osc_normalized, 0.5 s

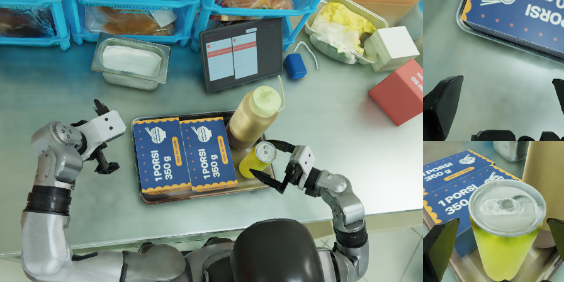R 252 -110 103, 54 77 -35, 82 -58 -1, 81. L 270 233 100, 21 -48 -85, -91 -41 1, 81. Camera -3 194 849, 36 -23 -91, -7 -97 22

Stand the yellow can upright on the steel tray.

[-0.090, -0.137, 0.068, -0.001, 0.002, 0.000, -1.00, 0.000, 0.000, 0.000, 0.000, 0.000, 0.000, -0.99]
